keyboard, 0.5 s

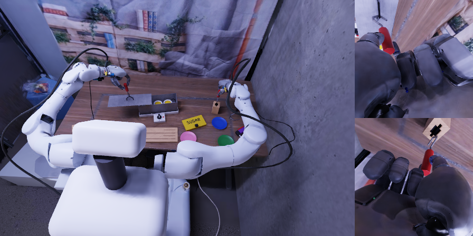R 285 906 902, -5 99 13, -31 11 -95, 17, tips -46 -151 237, -44 -175 237, -19 -135 144, 4 -133 147, 21 -137 140. L -332 813 866, -5 100 8, 40 -5 92, 16, tips -77 154 214, -79 181 216, -35 142 113, -14 141 109, 7 145 107. Camera 1100, 0 80 60, 100 0 0

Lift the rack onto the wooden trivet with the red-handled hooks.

R> x9 L> a103 f3 s23 x7
